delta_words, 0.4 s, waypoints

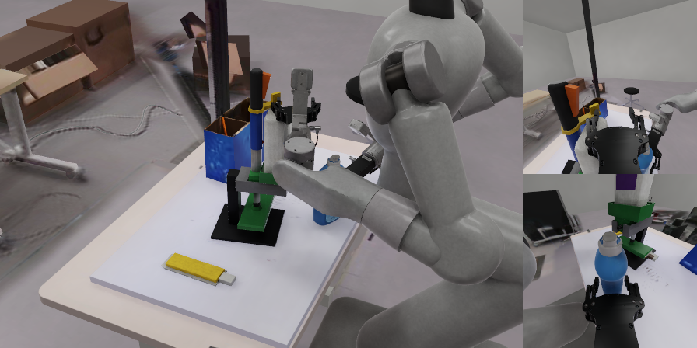R 190 853 1251, -73 34 -60, -64 0 77, 60. L 80 585 1216, 2 -3 100, 100 0 -2, 71. Camera 935, 0 54 84, 100 0 0

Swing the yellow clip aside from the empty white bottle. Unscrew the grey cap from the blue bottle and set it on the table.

R left 1 away 1 tipaway 0 close 59 L left 18 up 4 away 38 tipaway 1 ccw 11
